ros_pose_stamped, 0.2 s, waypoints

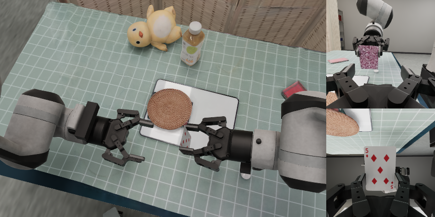R 393 -3 166, -5 95 -30, -100 -5 1, 50. L 358 98 156, 7 -100 0, -100 -7 0, 85. Camera 192 3 785, 39 12 -91, 29 -96 0
right_pose: {position: {x: 0.3929, y: -0.0026, z: 0.1657}, orientation: {x: -0.585, y: 0.556, z: 0.431, w: 0.404}}
right_gripper: {position: 0.0501}
left_pose: {position: {x: 0.3576, y: 0.0976, z: 0.1559}, orientation: {x: 0.516, y: -0.486, z: 0.516, w: 0.481}}
left_gripper: {position: 0.0849}

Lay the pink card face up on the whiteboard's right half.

right_pose: {position: {x: 0.4109, y: -0.0094, z: 0.1515}, orientation: {x: -0.618, y: 0.588, z: 0.381, w: 0.358}}
right_gripper: {position: 0.0102}
left_pose: {position: {x: 0.3564, y: 0.1042, z: 0.1552}, orientation: {x: 0.515, y: -0.485, z: 0.515, w: 0.484}}
left_gripper: {position: 0.0850}
